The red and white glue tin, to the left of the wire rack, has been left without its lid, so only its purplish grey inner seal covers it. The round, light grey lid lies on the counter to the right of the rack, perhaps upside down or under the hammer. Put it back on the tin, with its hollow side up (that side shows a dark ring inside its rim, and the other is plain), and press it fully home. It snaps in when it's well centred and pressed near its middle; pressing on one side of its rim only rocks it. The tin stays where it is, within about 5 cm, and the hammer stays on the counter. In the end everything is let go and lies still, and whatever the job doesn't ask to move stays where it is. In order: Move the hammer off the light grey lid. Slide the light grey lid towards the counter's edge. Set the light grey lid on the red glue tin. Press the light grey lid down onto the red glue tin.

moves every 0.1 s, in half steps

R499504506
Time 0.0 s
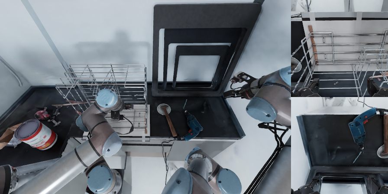C550 R616636357505587548400503504087 L458667363502588547400500503088

R495516523495498503500
R487538549491494509500
R472566581482490512500
R451598614476488515500
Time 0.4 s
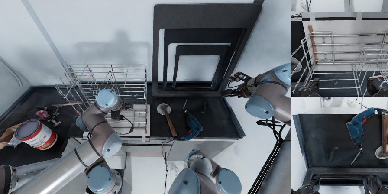C550 R615640362501589545400500502087 L458667363502588547400500503088

R421632642467484516500
R382668663462482515500
R397640629470486510500
R362666632467484505500
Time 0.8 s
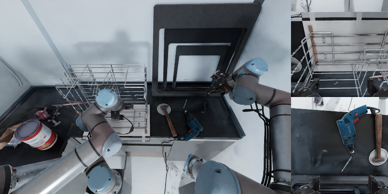C550 R606655377493594534400494496087 L458667363502588547400500503088

R326692624465482501500
R353658596472486500500
R317688589468484495500
R360640559479488495500
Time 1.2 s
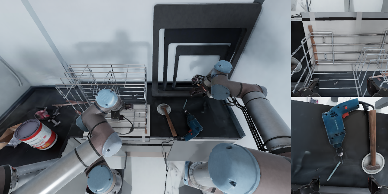C550 R586678392490598519401492490087 L458667363502588547400500503088

R325670551475486492500
R299694536475484488500
R335660525479488491500
R319674508480486487500
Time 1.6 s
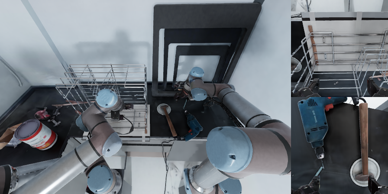C550 R564698397493599508401494485087 L458667363502588547400500503088

R325670493482488485500
R335660484484488486500
R365630481488490488500
R409590485493492491500
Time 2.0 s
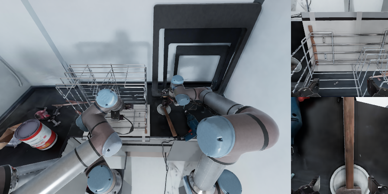C550 R545717396498600501402499481087 L458667363502588547400500503088

R447554490497496495500
R472528496
R486512498
R494506499
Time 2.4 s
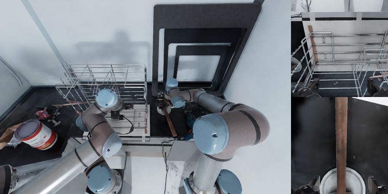C550 R540722395500600500402500479087 L458667363502588547400500503088

hold
hold
hold
hold
R502512500498500500485
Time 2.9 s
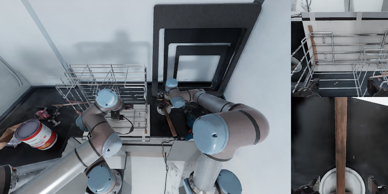C550 R540722395500600500402500479087 L458667363502588547400500503088

R504522501498500500485
R504532503498500500485
R504526503
R504528503500500500484
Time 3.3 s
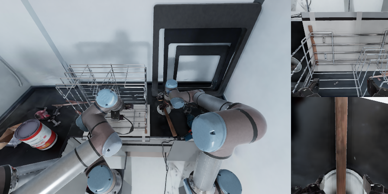C550 R540725395500600499402500479073 L458667363502588547400500503088

R504528503500500500486
R504528501500498500486
R504528501500498500486
R504526501
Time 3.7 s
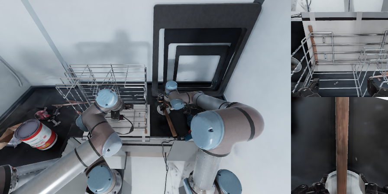C550 R541728395500600499402500479059 L458667363502588547400500503088

R504524501
R504522501
R504520501
R502516502
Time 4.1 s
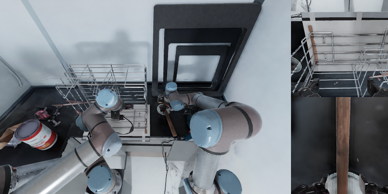C550 R541731395500600499402500479059 L458667363502588547400500503088

R502514502
R502512502
R502512500
R502512500
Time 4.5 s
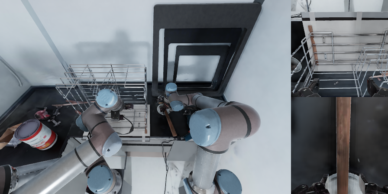C550 R541733395500600499402500479059 L458667363502588547400500503088

R502512500
R502510500
R502510500
R502508500
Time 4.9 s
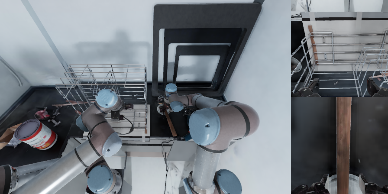C550 R541734395500600499402500479059 L458667363502588547400500503088

R502508500
R502508502
R502508502
R500508502
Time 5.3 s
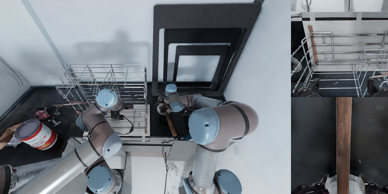C550 R541735395500600499402500479059 L458667363502588547400500503088

R500508500
R500508500
R500508500
R502508500
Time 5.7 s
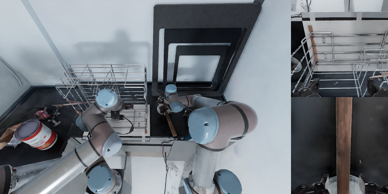C550 R541736395500600499402500479059 L458667363502588547400500503088

R502506500
hold
hold
hold
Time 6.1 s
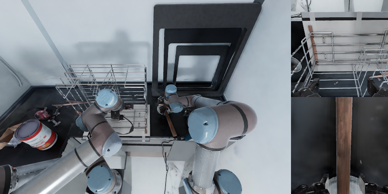C550 R541737395500600499402500478059 L458667363502588547400500503088

hold
R502498500500500500471
R502498500500500500471
R502496500500500500460
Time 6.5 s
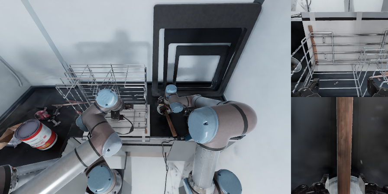C550 R541737395500600499402500478052 L458667363502588547400500503088

R500496500500500500460
R500496500500500500460
R500496500500500500470
R500484500500500500475
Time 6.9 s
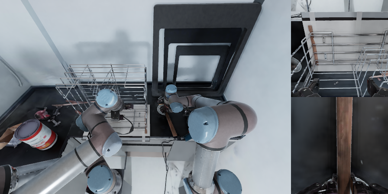C550 R541737395500600499402500478025 L458667363502588547400500503088

R500470502500500500475
R500446502500500500475
R497424504
R498434502
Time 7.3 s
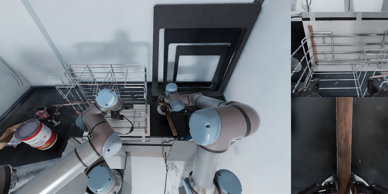C550 R542732395500600499402500478025 L458667363502588547400500503088

R498450502
R498470502
R498482502
R500490502
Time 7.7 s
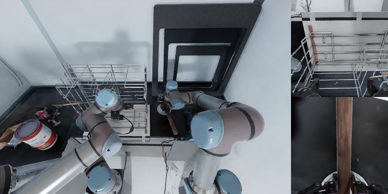C550 R542728395500600499402500478025 L458667363502588547400500503088

R500492502
R500494502
R498494502
R498494502
R498494502
R498494502
R498496502
R500496502
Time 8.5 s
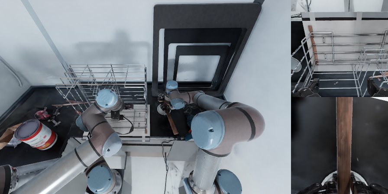C550 R541728395500600499402500478025 L458667363502588547400500503088

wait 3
R509494507502504500490
R516488512502506500490
R526482518502510498490
R529480520500510498490
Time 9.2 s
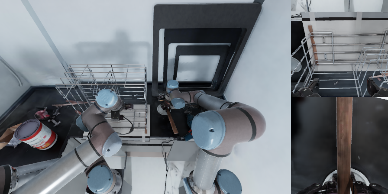C550 R543726396500600500402500481025 L458667363502588547400500503088

R535486521500510500490
R537490522500512500490
R541496524500512500490
R541498524500512500490
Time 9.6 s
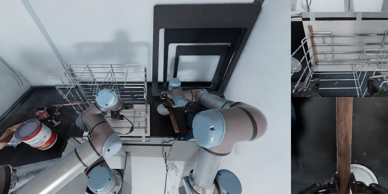C550 R547725399500600500401500485025 L458667363502588547400500503088

R541500526500512500490
R543504524500512500490
R535506521500510500490
R535510521500510500490
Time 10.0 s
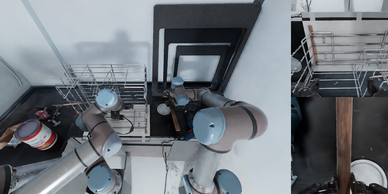C550 R552724402500600500401500490025 L458667363502588547400500503088

R535514521500510500490
R537516524500512500490
R539520524500512500490
R539520524500512500490
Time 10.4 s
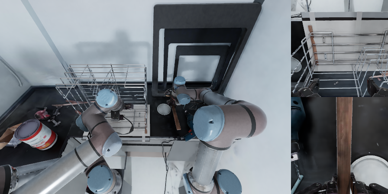C550 R557726404500600500400500494025 L458667363502588547400500503088

R539522524500512500490
R537520522500510500490
R535522521500510500490
R532524519500508500490
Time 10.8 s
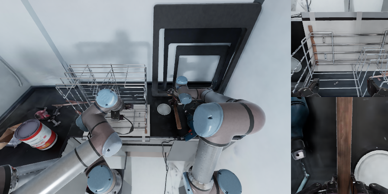C550 R561728407500600500400500499025 L458667363502588547400500503088

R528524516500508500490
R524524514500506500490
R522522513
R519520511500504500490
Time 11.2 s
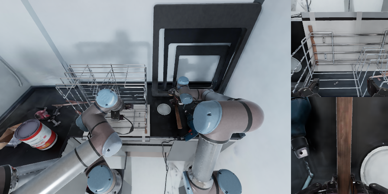C550 R564730409500600501400500501023 L458667363502588547400500503088

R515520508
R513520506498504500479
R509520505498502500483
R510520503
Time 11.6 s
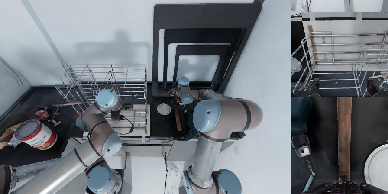C550 R566732410500600501400500502000 L458667363502588547400500503088

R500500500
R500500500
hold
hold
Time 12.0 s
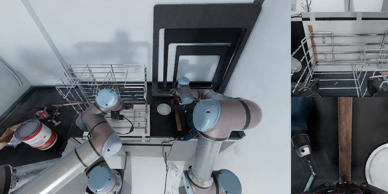C550 R566732410500600500400500503000 L458667363502588547400500503088

hold
hold
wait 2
R499500496502500500524
R497498493502500500524
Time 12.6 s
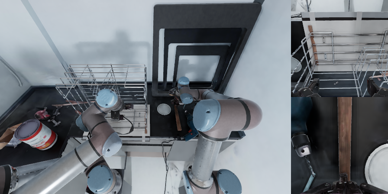C550 R566732410500600500400500503000 L458667363502588547400500503088

R495498489502500500540
R494500487500500500540
R494506489500500500532
R495512491500500500522
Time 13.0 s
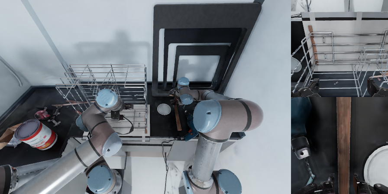C550 R565732409500600501400500503039 L458667363502588547400500503088

R497516493500500500509
R499518496500500500506
R500520498
R500520498
